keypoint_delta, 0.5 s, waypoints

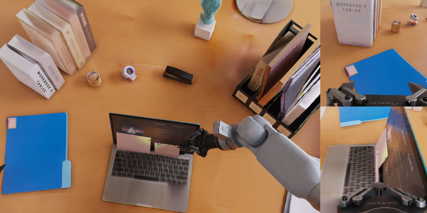R 66 1171 322, -70 71 6, 14 5 99, 2. L -559 1150 279, 38 60 70, 89 -3 -45, 102. Camera 1302, 0 93 37, 100 0 0

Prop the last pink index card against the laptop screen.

R500500499497499489501500514
